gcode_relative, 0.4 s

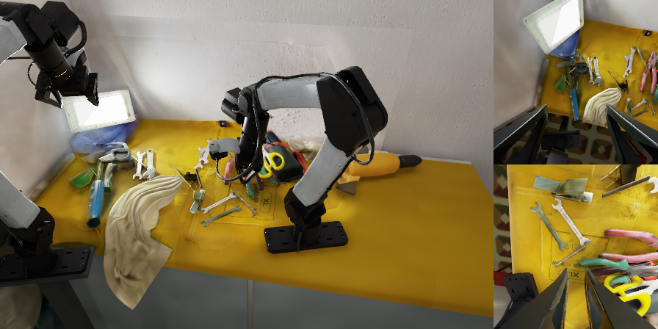R 157 -177 89, 1 18 -98, 99 -10 -1, 26. L 264 216 282, 41 -3 -91, -5 -100 1, 84. Camera -552 -95 696, 78 -10 -62, -13 -99 0

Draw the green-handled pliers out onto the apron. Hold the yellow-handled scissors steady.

T1 G91 G1 X10.7 Y-14.4 Z6.6 A0.3 B0.1 C-7.4 S26.3
T2 G91 G1 X-10.5 Y-37.6 Z-22.7 A-1.0 B1.3 C-0.8 S73.7
